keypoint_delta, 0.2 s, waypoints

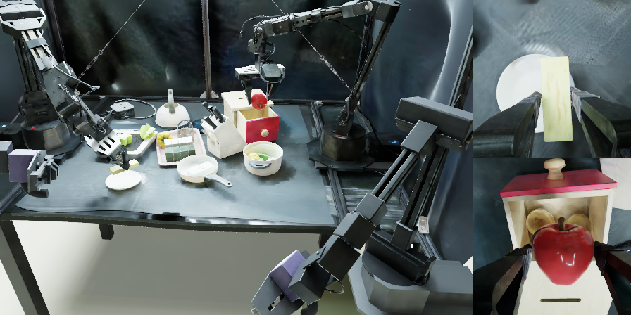R 70 452 1122, 0 100 1, -95 0 -31, 52. L -304 524 848, 36 87 33, 66 1 -75, 25. Camera 598, 0 51 86, 100 0 0

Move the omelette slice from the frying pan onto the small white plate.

R500500500496500499504500501 L498505500495500505502500497
